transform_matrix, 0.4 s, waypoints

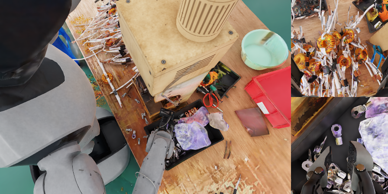R 349 -195 68, 41 27 -87, 69 -72 9, 24. L 461 347 411, 81 -22 -55, -26 -96 0, 121. Camera 180 -269 996, 16 29 -94, 88 -48 0
right matrix: 0.601 0.688 0.407 0.349 0.638 -0.720 0.274 -0.195 0.482 0.095 -0.871 0.068; gripper: 0.024
left matrix: 0.528 -0.264 0.807 0.461 -0.149 -0.964 -0.219 0.347 0.836 -0.005 -0.548 0.411; gripper: 0.121

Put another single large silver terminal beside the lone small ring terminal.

right matrix: 0.606 0.684 0.406 0.356 0.632 -0.724 0.277 -0.195 0.483 0.089 -0.871 0.059
